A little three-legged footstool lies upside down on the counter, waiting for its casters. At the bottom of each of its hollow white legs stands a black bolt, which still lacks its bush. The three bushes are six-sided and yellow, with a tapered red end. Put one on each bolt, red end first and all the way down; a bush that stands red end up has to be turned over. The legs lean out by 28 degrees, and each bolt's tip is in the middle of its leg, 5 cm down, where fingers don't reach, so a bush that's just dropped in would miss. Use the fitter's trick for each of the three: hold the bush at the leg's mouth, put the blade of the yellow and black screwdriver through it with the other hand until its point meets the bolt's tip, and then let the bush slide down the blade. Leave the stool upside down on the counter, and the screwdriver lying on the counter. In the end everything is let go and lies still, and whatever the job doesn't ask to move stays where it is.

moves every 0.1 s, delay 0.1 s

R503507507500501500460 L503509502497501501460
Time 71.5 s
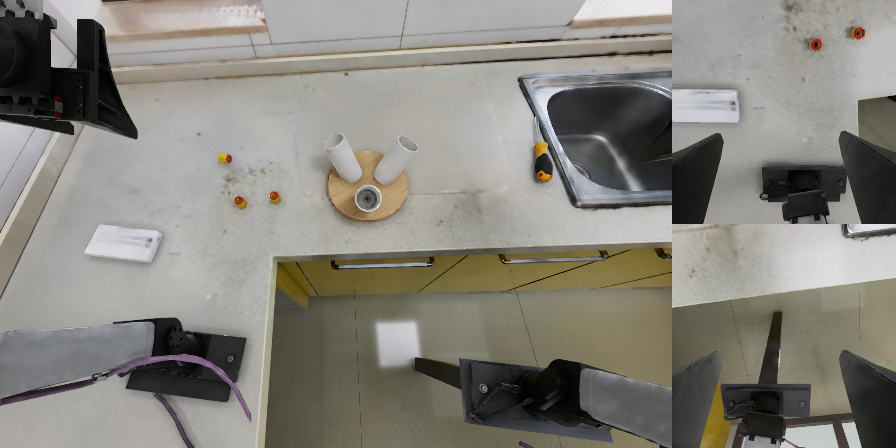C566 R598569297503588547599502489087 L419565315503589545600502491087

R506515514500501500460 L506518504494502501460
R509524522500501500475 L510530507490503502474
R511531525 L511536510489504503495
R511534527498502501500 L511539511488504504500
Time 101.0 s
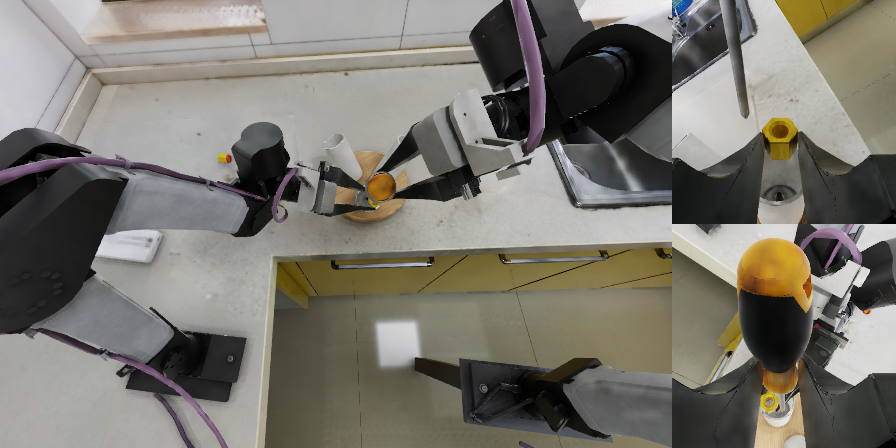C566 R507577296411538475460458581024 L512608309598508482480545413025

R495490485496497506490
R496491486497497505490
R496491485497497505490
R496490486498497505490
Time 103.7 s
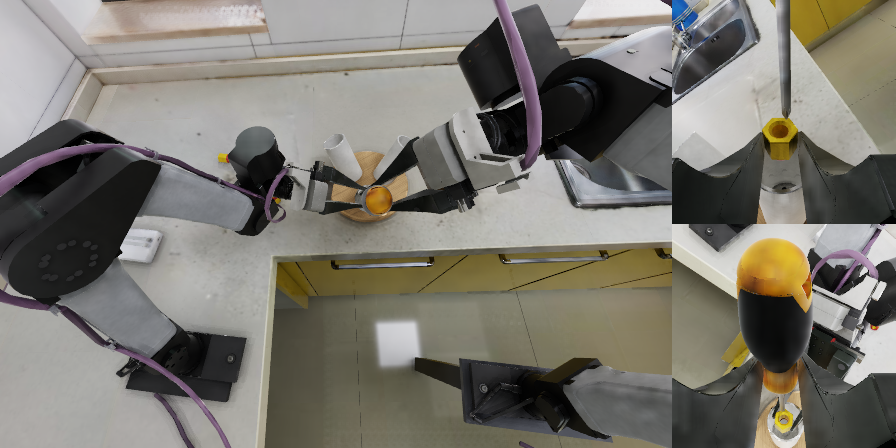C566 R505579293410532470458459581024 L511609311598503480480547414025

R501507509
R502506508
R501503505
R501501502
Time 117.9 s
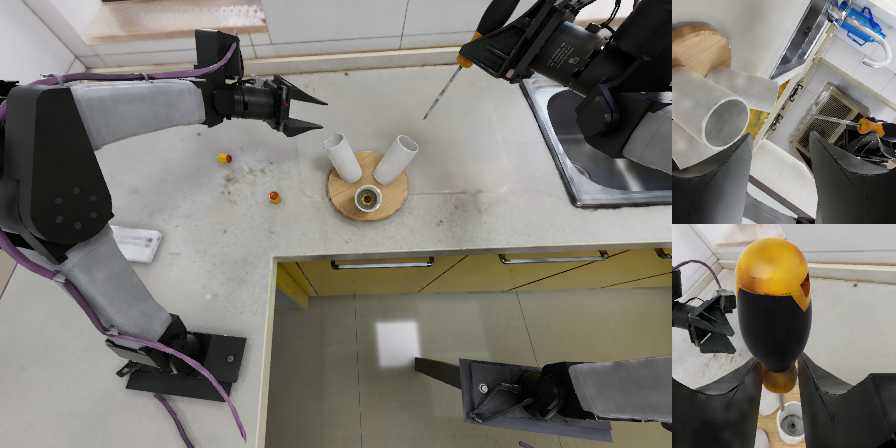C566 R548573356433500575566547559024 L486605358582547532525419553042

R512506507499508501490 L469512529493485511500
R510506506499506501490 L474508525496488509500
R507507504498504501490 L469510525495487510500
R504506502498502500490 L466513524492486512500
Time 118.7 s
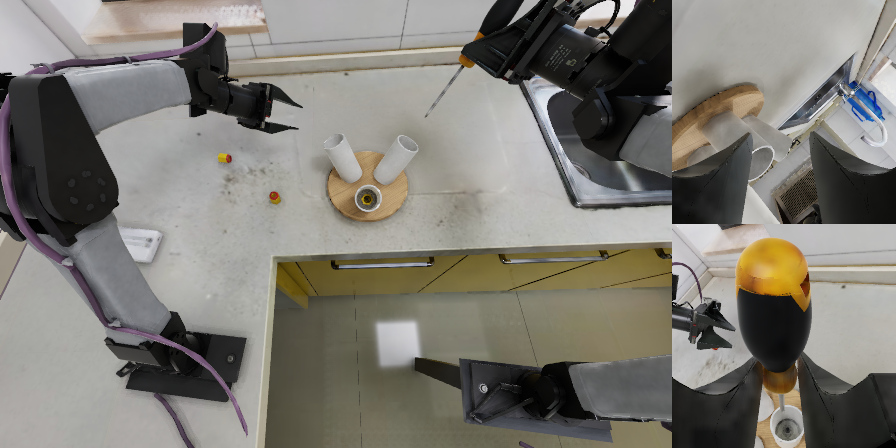C566 R550575358438500578569548554024 L470615366562570536525439575042

L464510516495489512500
L460512512491488513500
L466509511494490511500
L462509511494490512500
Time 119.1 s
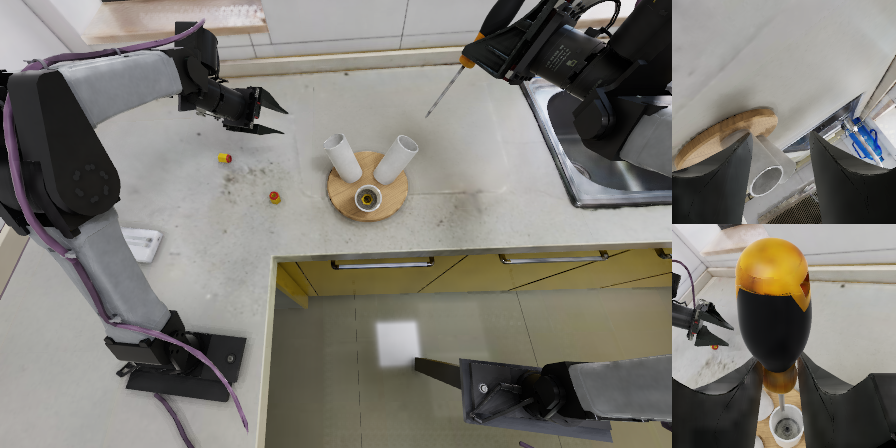C566 R550575358438501579569548554024 L461620367550580533524451584042

L459510506491489514500
L465507507494491512500
L461508506494491513500
L457508501491490514500
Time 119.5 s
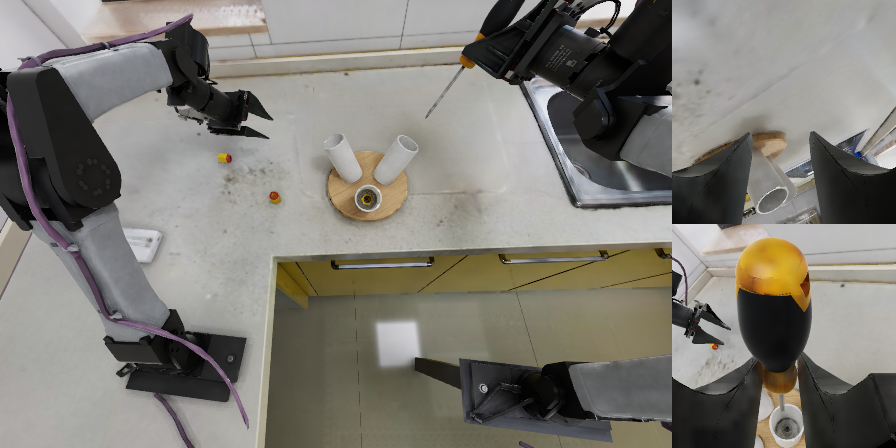C566 R550575358438501579569548554024 L451623366538588527521463590042

L462507502492492513500
L459506500492492514500
L457505496491492514500
L461504496492493513500
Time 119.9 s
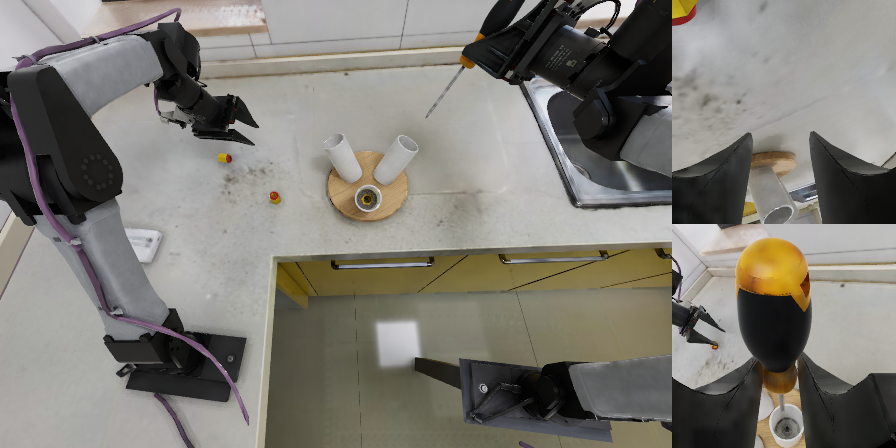C566 R550575358438501579569548554024 L441626363526595517518478596042

L462503497493493513500
L466502496494495512500
L469501496494495511500
L472500498495496509500
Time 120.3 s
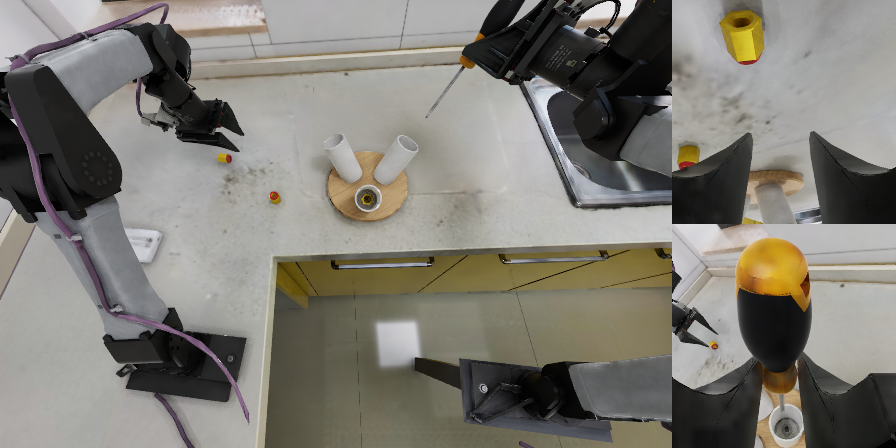C566 R550575358438501579569548554024 L432627360515598509514489598042

L475500499496496508500
L480500501498497507500
L483499501498497506500
L484499501498498505500
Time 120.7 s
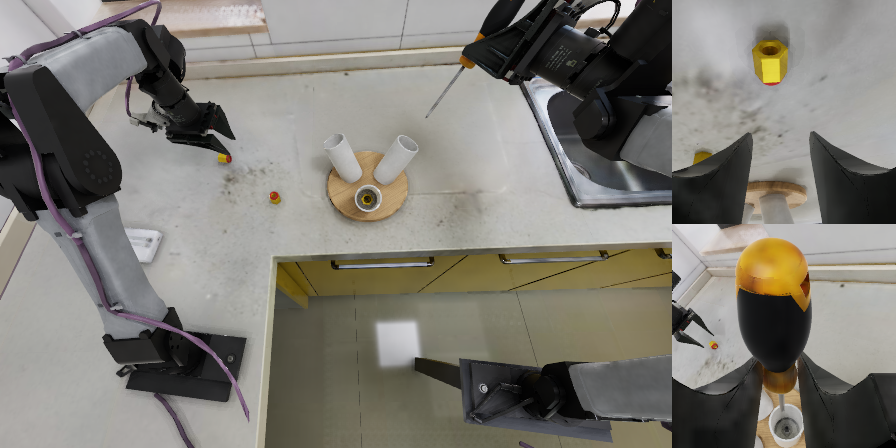C566 R550575358438501579569548554024 L428627358509599504512495599042

L483499500498497505500
L482499500498497505500
L482499499498497506500
L485499501499498505500
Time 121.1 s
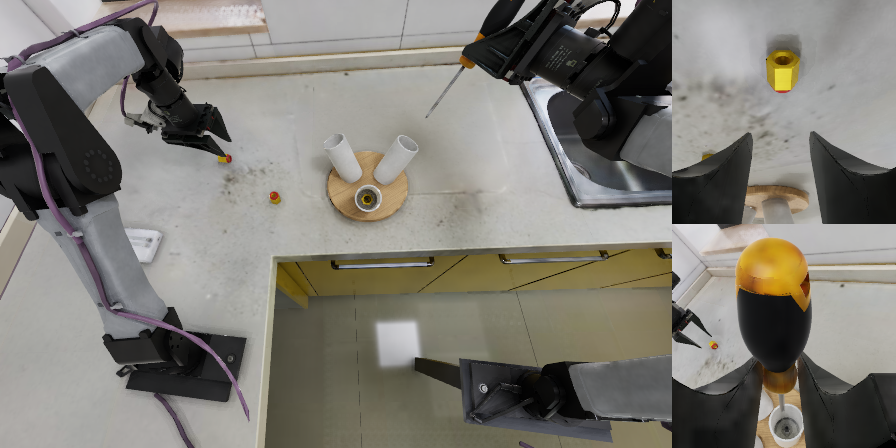C566 R550575358438501579569548554024 L425627357507600501511498599042

L488499502499498504500
L490499503500499503500
L490499504500499503500
L490499504500499503500
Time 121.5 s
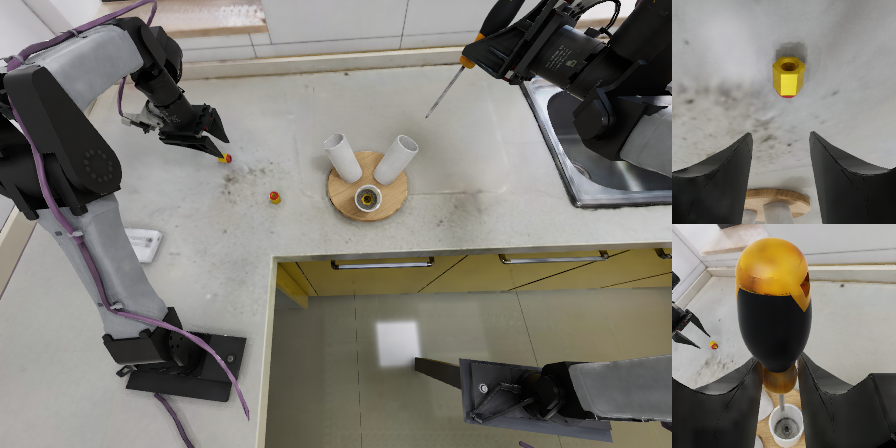C566 R550575358438501579569548554024 L424627356505600500510500599042

L491499504
L492499502
L495499501
L498499501
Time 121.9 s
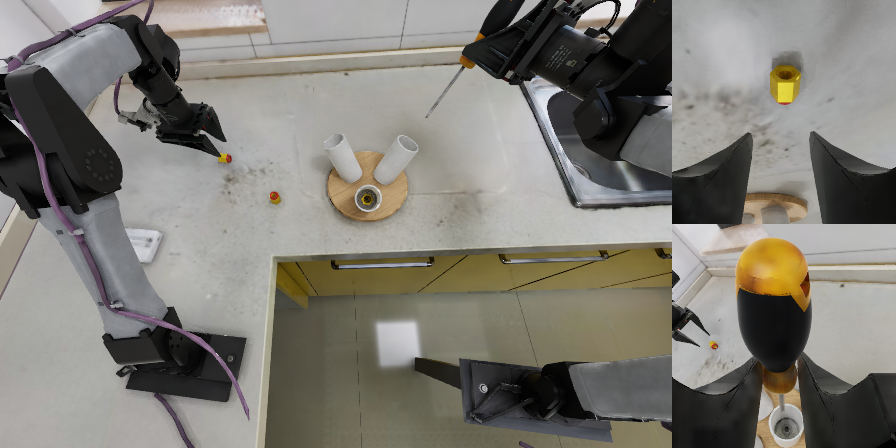C566 R550575358438501579569548554024 L422627357503600500509500600042

hold
hold
hold
hold
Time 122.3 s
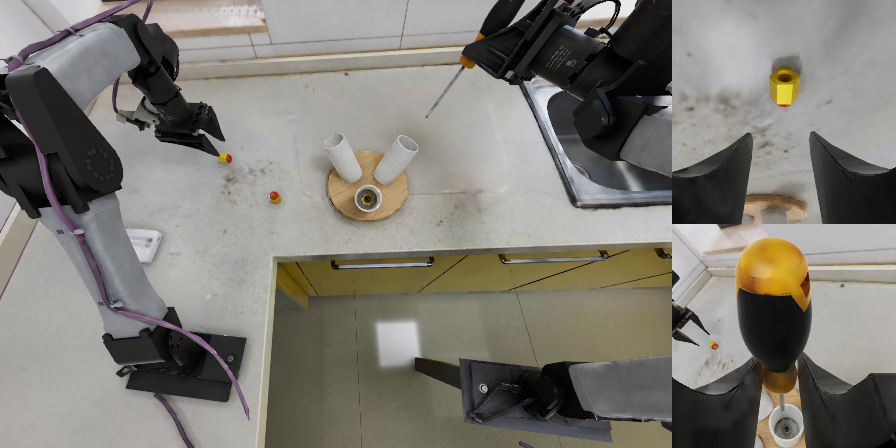C566 R550575358438501579569548554024 L422627357502600500509500600042

hold
L499506501
L497513502500502499500
L497520501
L497523501500503499500
L499523497499503499500
L500521494498503499500
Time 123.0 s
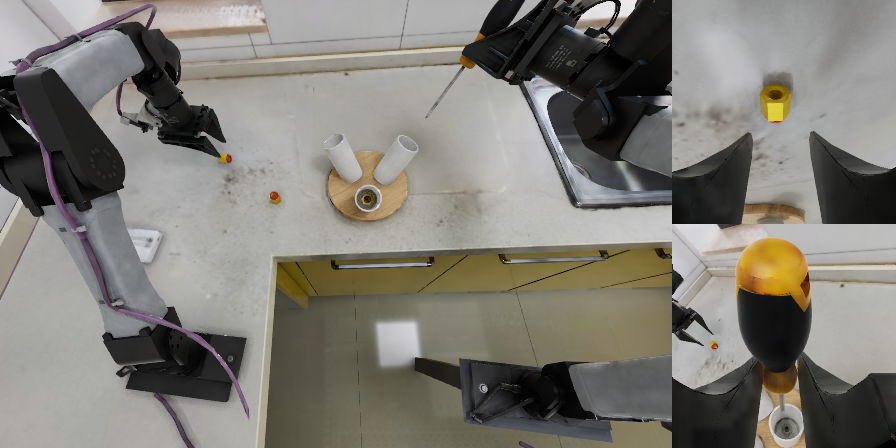C566 R550575358438501579569548554024 L421631359502600502510498599042

L500519494497502499500
L500516494497502499500
L500516494
L500515495
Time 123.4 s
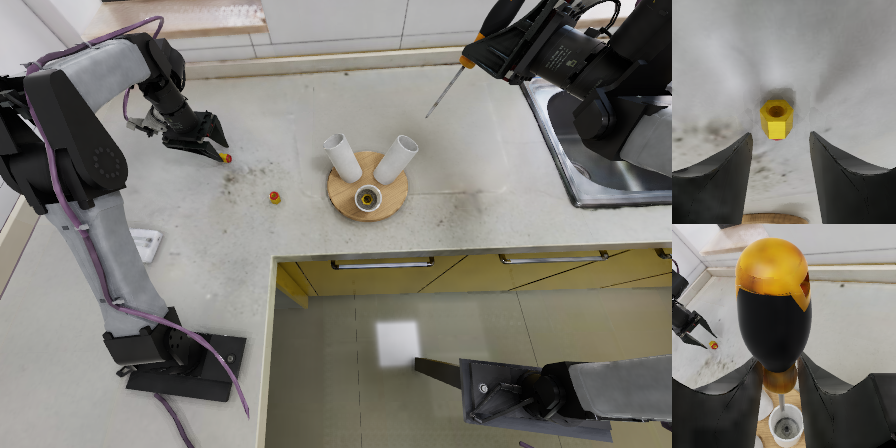C566 R550575358438501579569548554024 L420635359502600501512499599042

L500516494
L501515494
L501513493
L501510493
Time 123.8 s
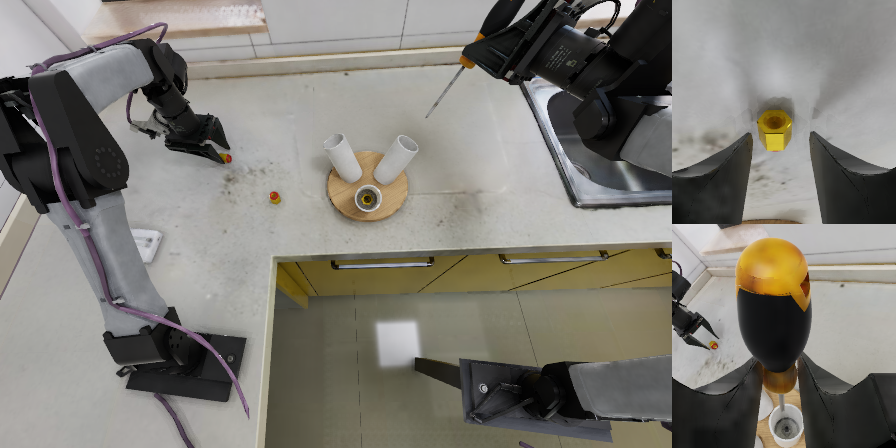C566 R550575358438501579569548554024 L420637359502600501512499599042

L501508494
L501507494
L501507494
L501506495
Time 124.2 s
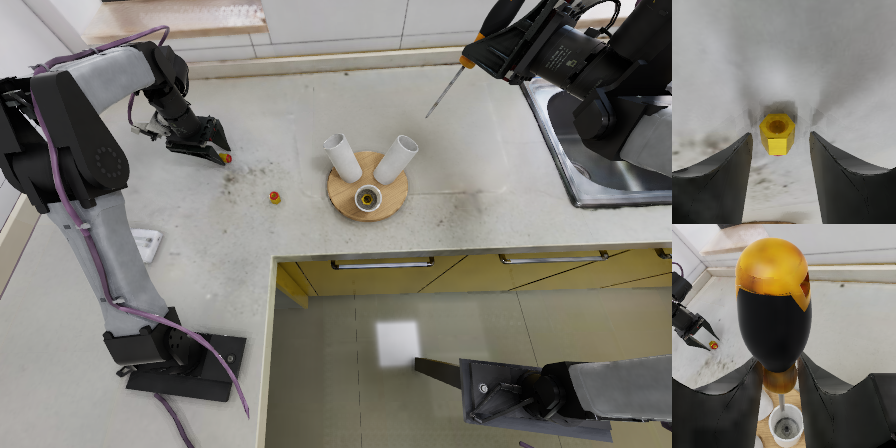C566 R550575358438501579569548554024 L420638359502600500513500599042

L501503498
hold
hold
hold
L501500500500500499460
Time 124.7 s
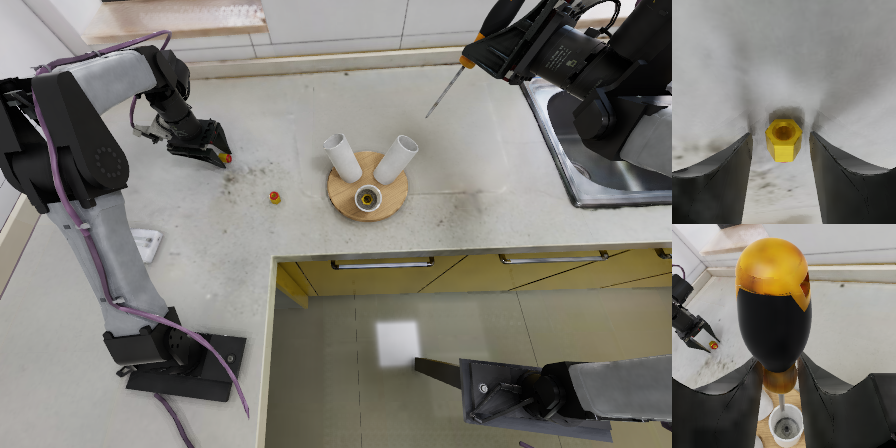C566 R550575358438501579569548554024 L420639358502600499513501599042

L501499500500500500460
L500500500500500500477
L500500500500500500476
L500500500500500500476
L503495500501501500490
L507490501502502499490
L516485505504508497490
L525480510507514496490
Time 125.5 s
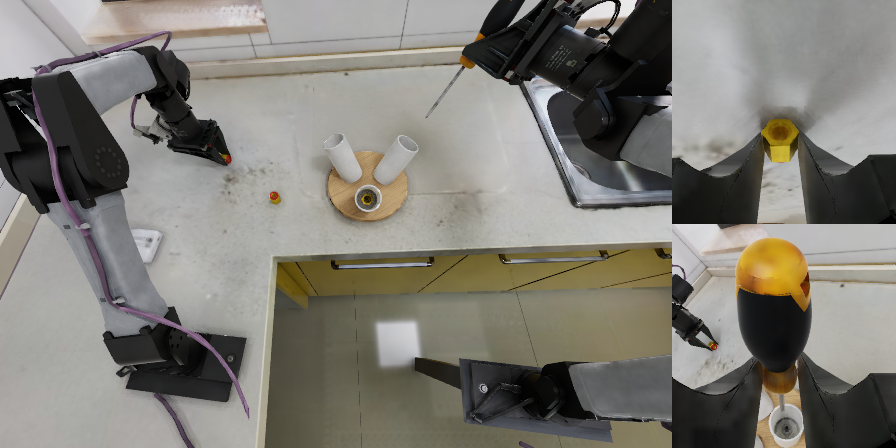C566 R550575358438501579569548554024 L420639358503600499514501599024

L533476514510520495490
L542473518513524494490
L545469521515526493490
L544467521516527493490
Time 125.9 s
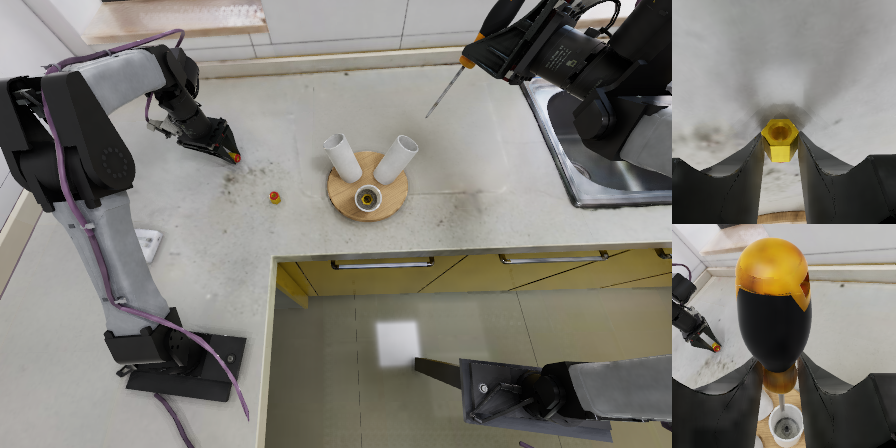C566 R550575358438501579569548554024 L428638359509600502530496595024

L543465520517527493490
L544465518517527493490
L545464516517527493490
L545461516518527493490
